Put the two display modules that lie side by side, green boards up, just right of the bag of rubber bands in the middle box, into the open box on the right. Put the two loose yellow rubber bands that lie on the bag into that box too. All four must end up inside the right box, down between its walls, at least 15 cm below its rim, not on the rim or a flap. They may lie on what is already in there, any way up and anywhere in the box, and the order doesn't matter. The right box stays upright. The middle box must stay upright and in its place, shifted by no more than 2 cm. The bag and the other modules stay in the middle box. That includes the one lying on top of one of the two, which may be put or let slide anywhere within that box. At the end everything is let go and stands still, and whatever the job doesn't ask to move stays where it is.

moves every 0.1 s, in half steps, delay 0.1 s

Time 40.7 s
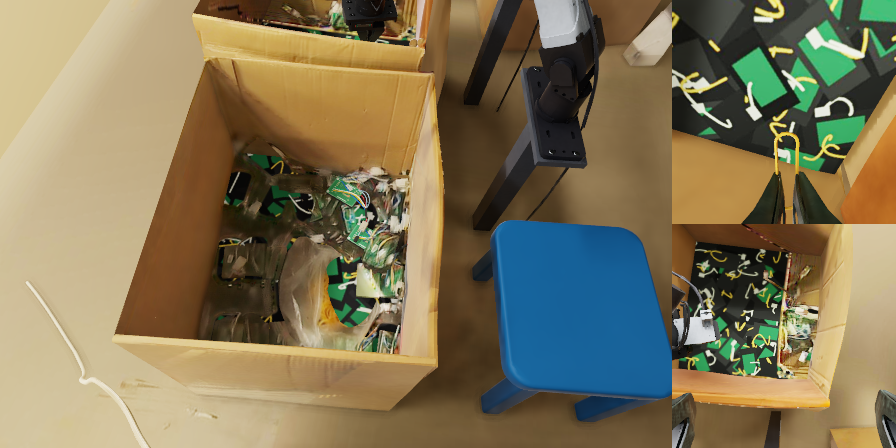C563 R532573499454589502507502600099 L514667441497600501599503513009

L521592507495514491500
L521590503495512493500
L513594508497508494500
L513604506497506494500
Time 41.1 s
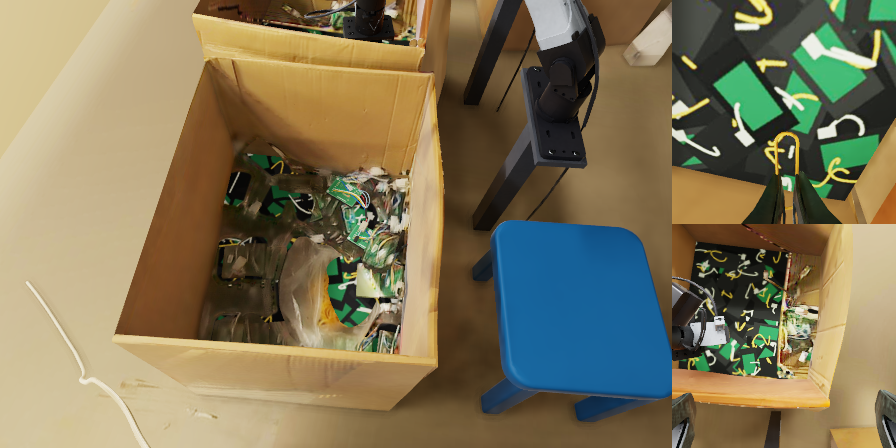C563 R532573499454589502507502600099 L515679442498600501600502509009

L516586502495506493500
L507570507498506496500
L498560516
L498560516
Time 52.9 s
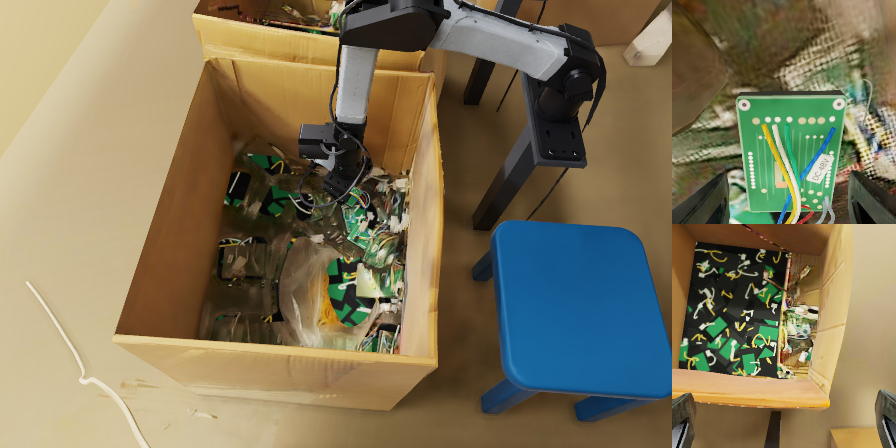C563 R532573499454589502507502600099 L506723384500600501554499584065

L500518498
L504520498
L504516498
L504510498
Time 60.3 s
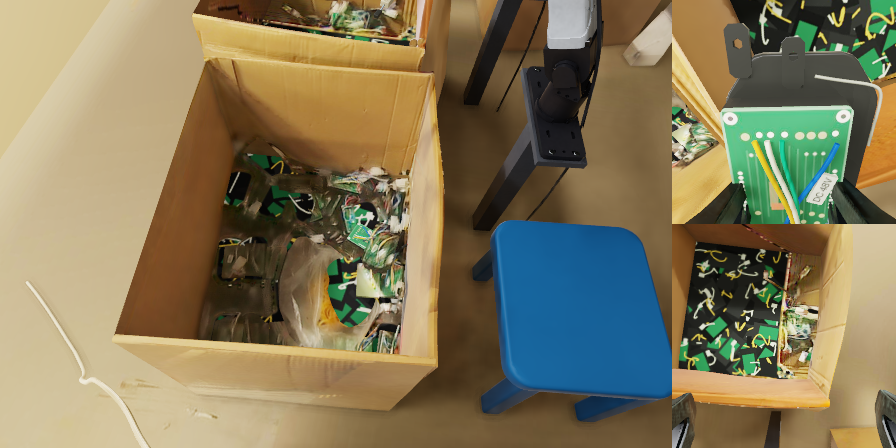C563 R532573499454589502507502600099 L511616430499600499554501584044

L498546577502492498500
L497558587500492498500
L499552575
L498560565
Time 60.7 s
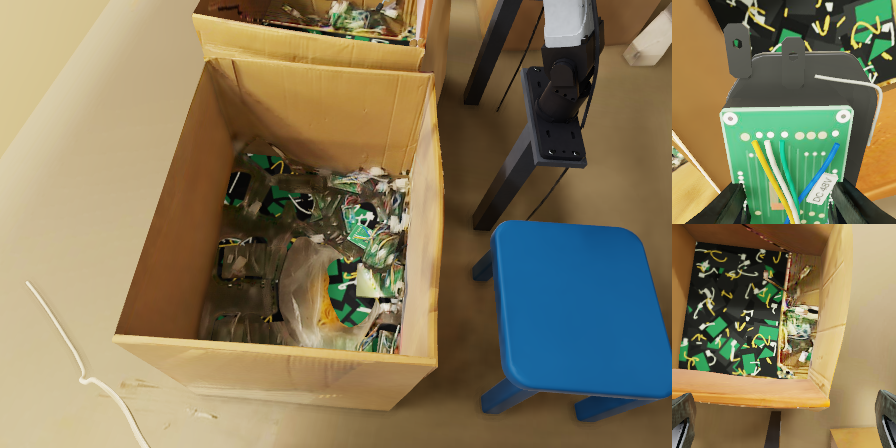C563 R532573499454589502507502600099 L512621440500600499553501585044

L494568561502494502500
L496584563502494500500
L508578547498496496500
L516592534495496493500
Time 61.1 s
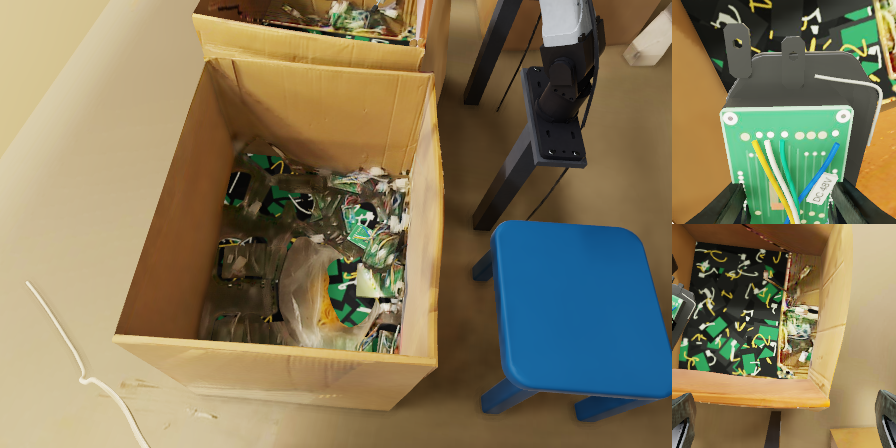C563 R532573499454589502507502600099 L510628448496600502552500586044

L514602529495496493500
L514616529495496493500
L519600522493496491500
L521600522493496491500
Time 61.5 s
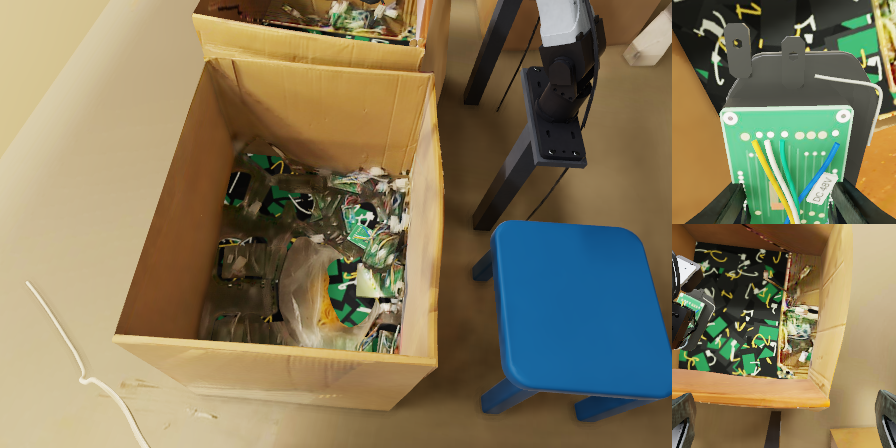C563 R532573499454589502507502600099 L510639452496600502551500586044

L515602524495496493500
L515616524495496493500
L522602515493498491500
L524602515493498491500
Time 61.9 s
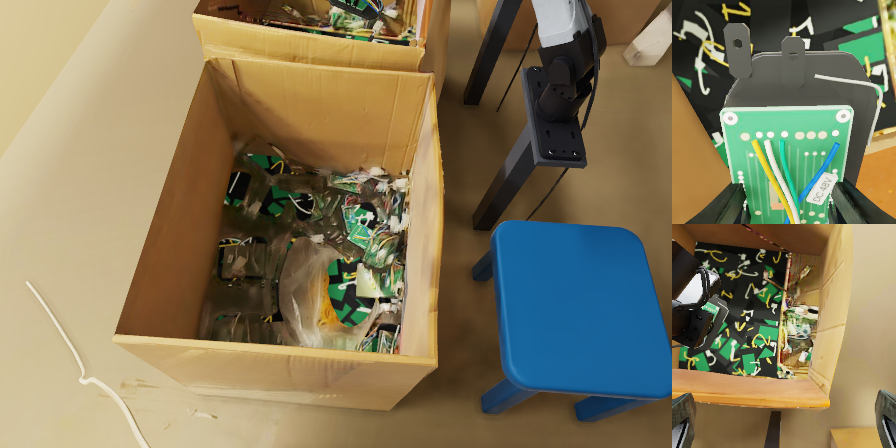C563 R532573499454589502507502600099 L510650455496600502550500587044

L519602522495498493500
L519616524495498493500
L524602515493498491500
L524602513495498493500
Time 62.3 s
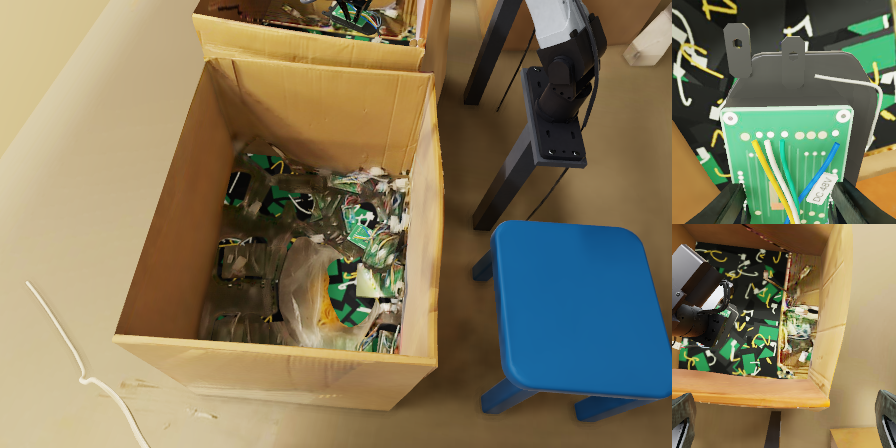C563 R532573499454589502507502600099 L510662458497600501550500587044

L518602518497496494500
L520616518495496495500
L528602511493498491500
L524600511495498493500
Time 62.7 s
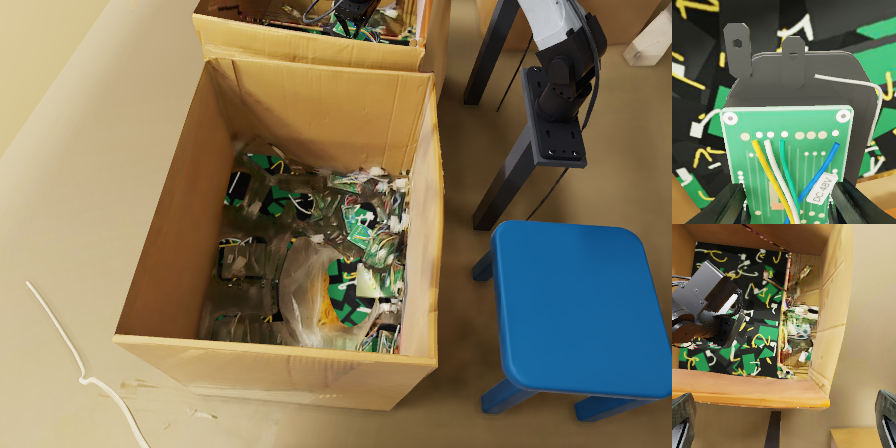C563 R532573499454589502507502600099 L511674459498600501549501587044

L512596517
L508604517
L514586512
L512576513
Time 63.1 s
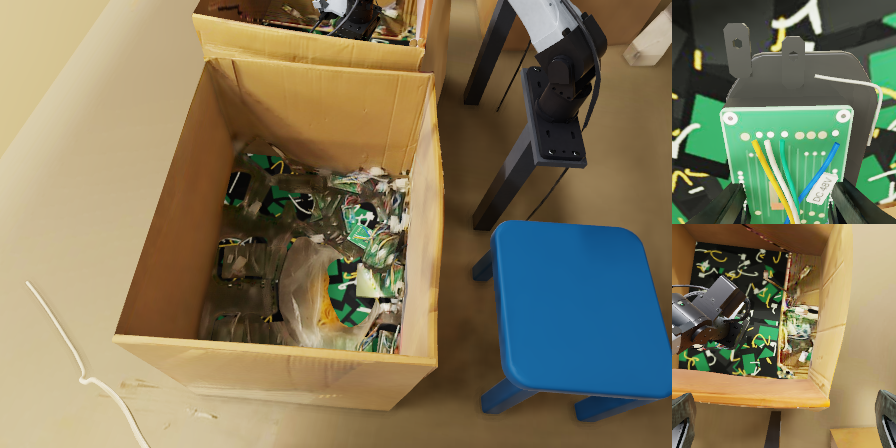C563 R532573499454589502507502600099 L512686459499600499549501587044

L506564519
L506566519
L512564515
L514552512
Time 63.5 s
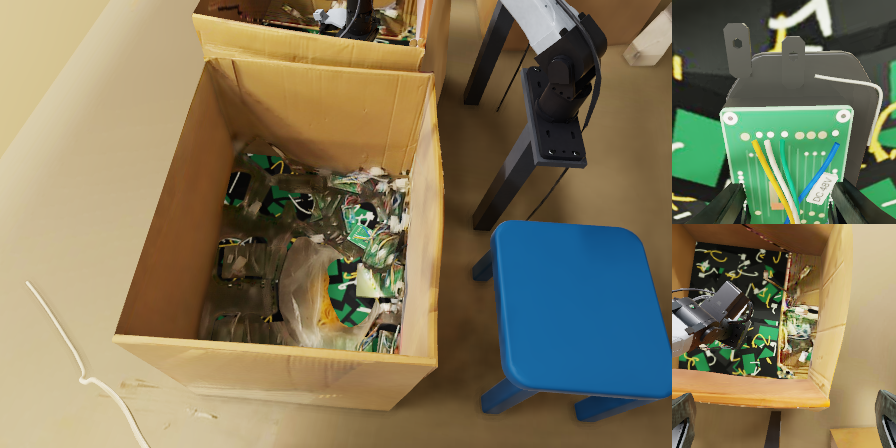C563 R532573499454589502507502600099 L512693459499600499549501587044

L510546515
L508544517
L508546517
L512550513
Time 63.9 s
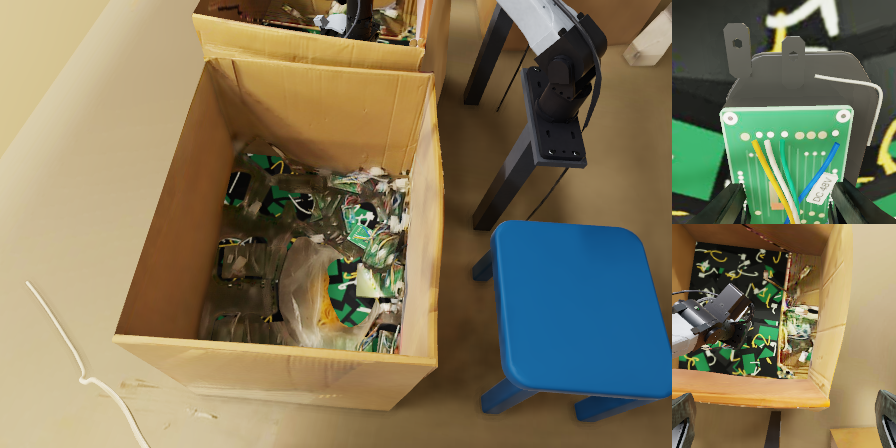C563 R532573499454589502507502600099 L512696460499600499549501587044

L512550513
L512550513
L512542513
L512536513
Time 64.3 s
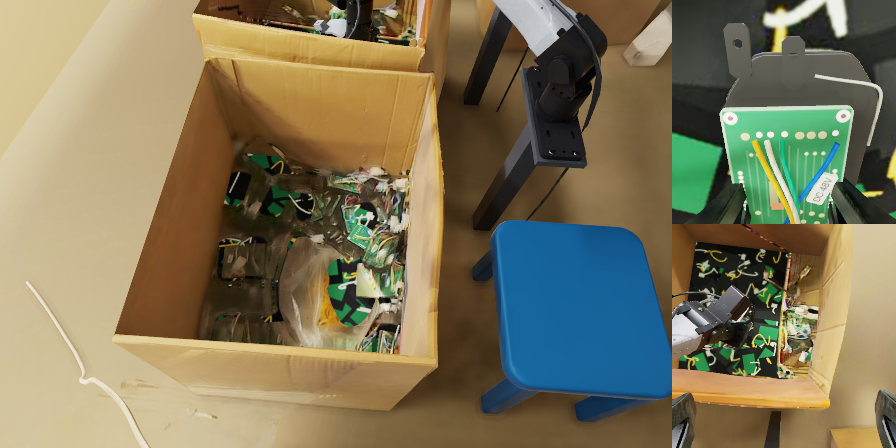C563 R532573499454589502507502600099 L512700459500600499549501587044

L512532513
L510532515
L510532513
L512532513
L515526506
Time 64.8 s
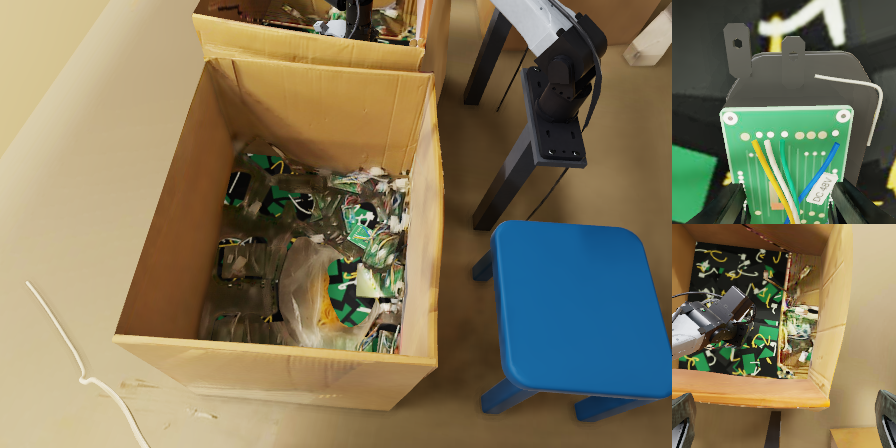C563 R532573499454589502507502600099 L512701460499600499549501587044

L509516505
L499504506
L497498504
hold
